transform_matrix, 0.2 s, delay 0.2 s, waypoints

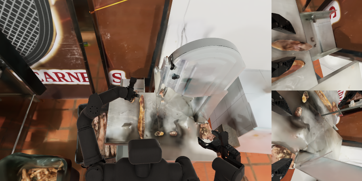R 270 -434 674, 74 31 -60, 40 -92 2, 108. L 629 52 582, 49 -15 -86, -27 -96 1, 66. Camera -96 40 1735, 55 -1 -83, 1 -100 1
right matrix: 0.539 0.402 0.740 0.270 0.257 -0.916 0.309 -0.434 0.802 0.023 -0.597 0.674; gripper: 0.108
left matrix: 0.825 -0.275 0.493 0.629 -0.232 -0.961 -0.147 0.052 0.515 0.007 -0.857 0.582; gripper: 0.066

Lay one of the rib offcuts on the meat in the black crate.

left matrix: 0.825 -0.276 0.494 0.639 -0.235 -0.961 -0.145 0.052 0.514 0.004 -0.858 0.552
